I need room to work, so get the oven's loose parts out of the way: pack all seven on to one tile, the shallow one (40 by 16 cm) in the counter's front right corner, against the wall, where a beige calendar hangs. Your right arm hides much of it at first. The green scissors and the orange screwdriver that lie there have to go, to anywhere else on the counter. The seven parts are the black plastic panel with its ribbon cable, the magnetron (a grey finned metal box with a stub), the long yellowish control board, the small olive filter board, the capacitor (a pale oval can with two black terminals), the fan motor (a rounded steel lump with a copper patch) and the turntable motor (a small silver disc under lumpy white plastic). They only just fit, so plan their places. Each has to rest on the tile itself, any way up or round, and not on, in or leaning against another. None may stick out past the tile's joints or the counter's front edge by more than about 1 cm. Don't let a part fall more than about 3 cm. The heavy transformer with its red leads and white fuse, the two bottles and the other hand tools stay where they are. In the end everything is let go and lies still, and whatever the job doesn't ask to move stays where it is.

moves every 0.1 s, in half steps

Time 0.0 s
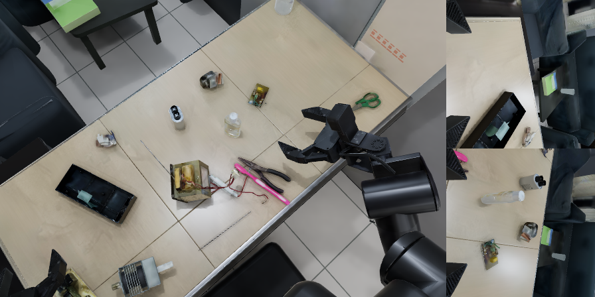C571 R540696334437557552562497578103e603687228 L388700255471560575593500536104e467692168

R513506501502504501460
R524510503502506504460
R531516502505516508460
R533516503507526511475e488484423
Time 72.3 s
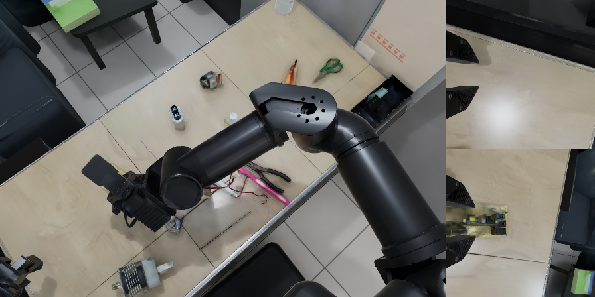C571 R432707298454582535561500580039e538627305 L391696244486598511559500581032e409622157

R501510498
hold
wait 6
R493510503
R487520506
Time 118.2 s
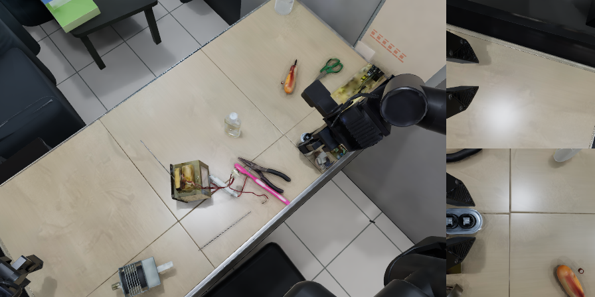C571 R560715329484597520578500563045e636621283 L391696245486598511559500581032e409622157

R499484502500500500506
R500464504
R501448503
R499440506
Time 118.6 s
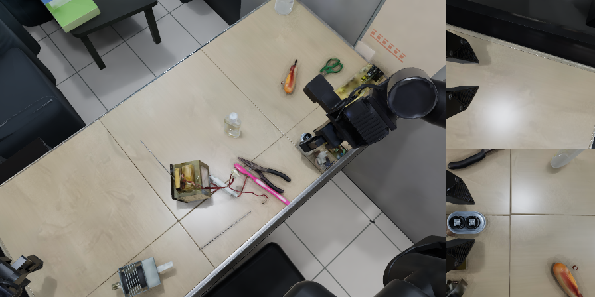C571 R560707329484597519578500563048e636621283 L391696245486598511559500581032e409622157

R499440506
R499464506
R500486507
R502498504
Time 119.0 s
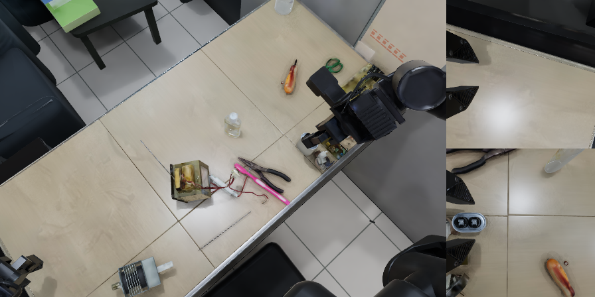C571 R560702329484597519578500563048e636621282 L391696245486598511559500581032e409622157

hold
hold
hold
hold
R500486500500500500540
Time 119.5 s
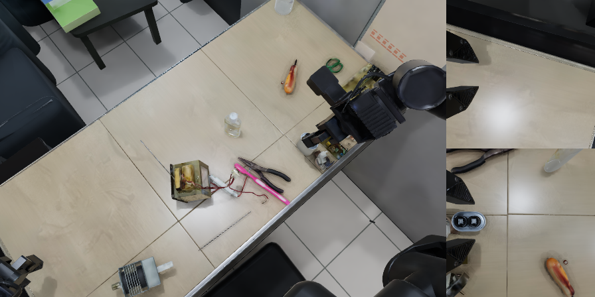C571 R560701329484597519578500563053e636621282 L391696245486598511559500581032e409622157

R500472500500498500540
R494450499503492502540
R490436497505486503527
R466432480506482506516
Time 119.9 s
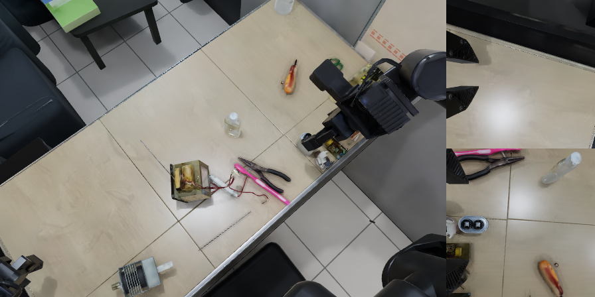C571 R558691327481596519573500568099e636620282 L391696245486598511559500581032e409622157

R442434461506478506507
R422460440506472506500
R411486431506472506500
R407500422506472506500
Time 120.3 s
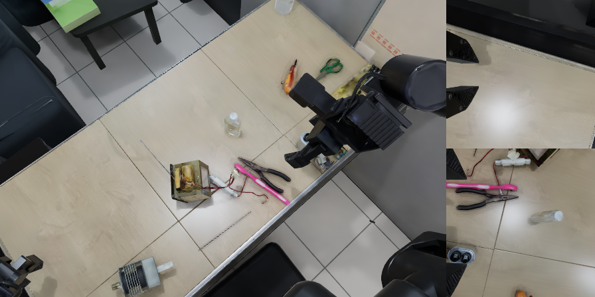C571 R542684316473594520560500580104e632617287 L391696245486598511559500581032e409622157

R407504417504470505500
R408506415502470504500
R409506418504470505500
R411506419503470507500
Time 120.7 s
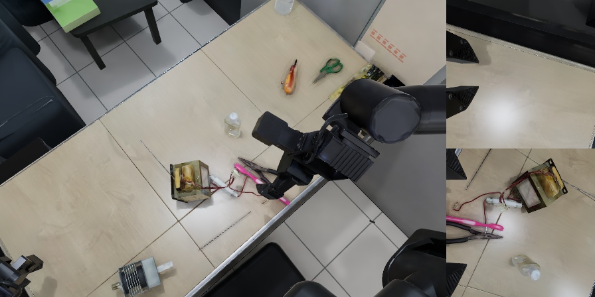C571 R522684300465592517542499591104e622614297 L391696245486598511559500581032e409622157

R410506416501470505500
R410506416501472505500
R411506415501472505500
R410506416501470505500e392468545
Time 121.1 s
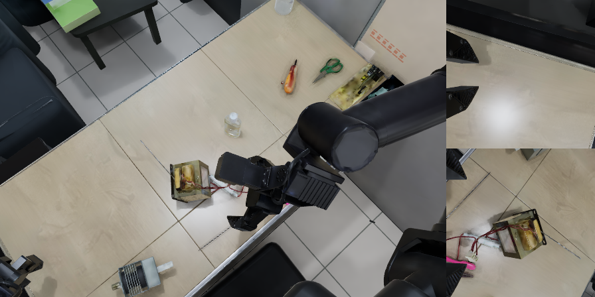C571 R502684283457590510523500597104e604610308 L391696245486598511559500581032e409622157

R409504418501470505500e385468537
R411504422501472505500
R410504421500472507500
R411504419499470506500
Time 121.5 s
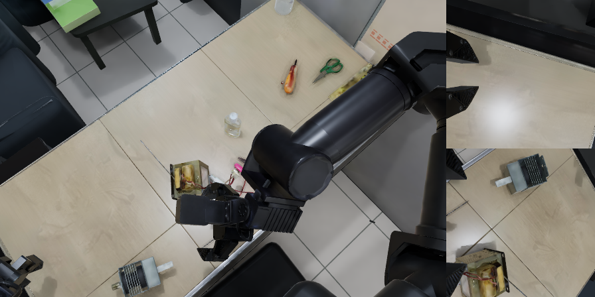C571 R483685268452587502503500600104e580606313 L391696245486598511559500581032e409622157

R409504418499472506500
R407504422500472507500
R409508418499472506500e387490482
R413526427499474506500e397502478
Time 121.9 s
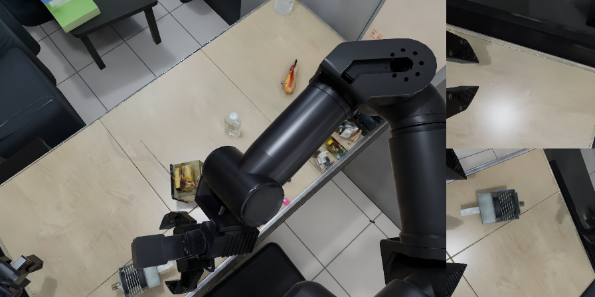C571 R464686252447584491482500598104e558606311 L391696245486598511559500581032e409622157

R418542438499474506500
R441556454498478503500
R462560470498484503500
R480550483497490501500
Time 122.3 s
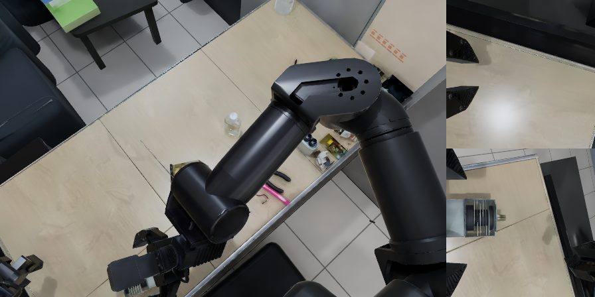C571 R452695244445582483468499595104e545611308 L391696245486598511559500581032e409622157

R490538489497492498500
R496520495
R501510498
R502504497
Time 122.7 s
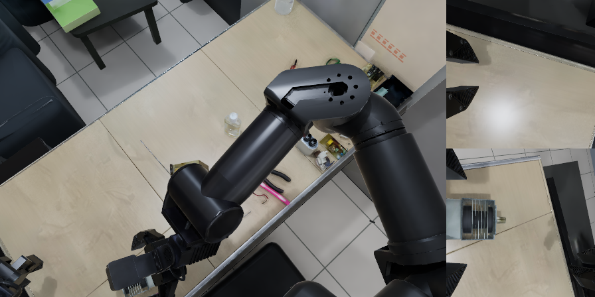C571 R451698243446582480466500594104e543613307 L391696245486598511559500581032e409622157

R502504497
R502504497
R502504497
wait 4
R494510499
R489522496
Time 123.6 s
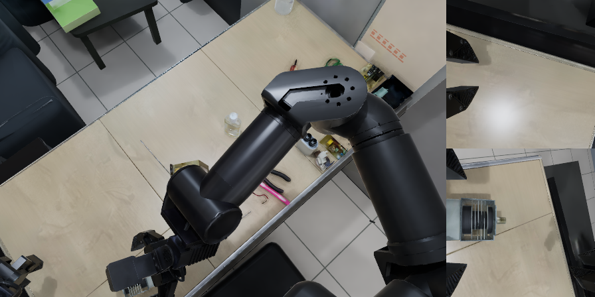C571 R450700243446582480466500594104e542614307 L391696245486598511559500581032e409622157

R486536492
R483544490500502500500
R483548490
R483550490
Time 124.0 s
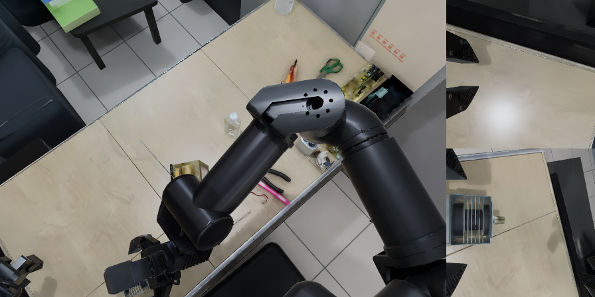C571 R446709241446582481466499594104e538620305 L391696245486598511559500581032e409622157

R485544491e487546490
R487538490e492544490
R491524492
R493514496
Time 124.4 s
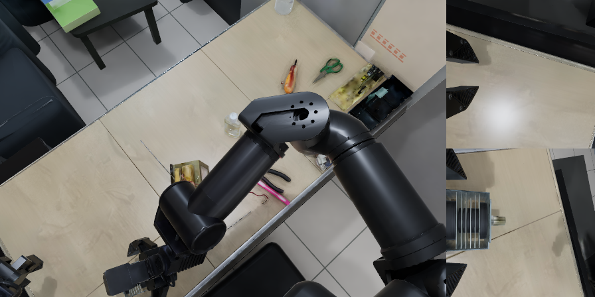C571 R444715240446582481466500594104e536626303 L391696245486598511559500581032e409622157

R497506498
hold
hold
hold
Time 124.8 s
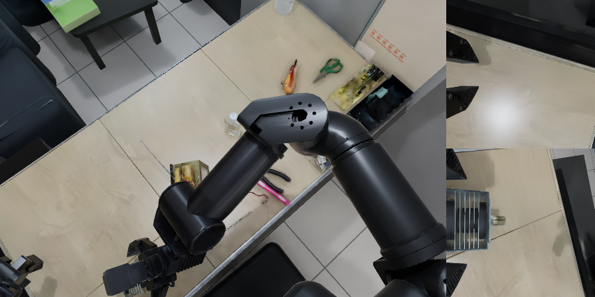C571 R444716240446582481466500594104e536627303 L391696245486598511559500581032e409622157

R498500499500500500460
R498500499500500500460
R500500500500500500460
R500500500500500500460
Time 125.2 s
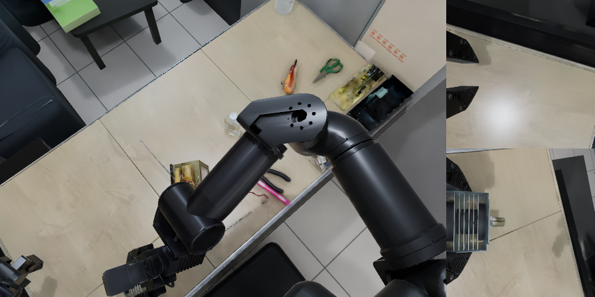C571 R443716240446582481466500594072e535627303 L391696245486598511559500581032e409622157

R500500500500500500460
R500500500500500500460
R500500500500500500460
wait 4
R500488500
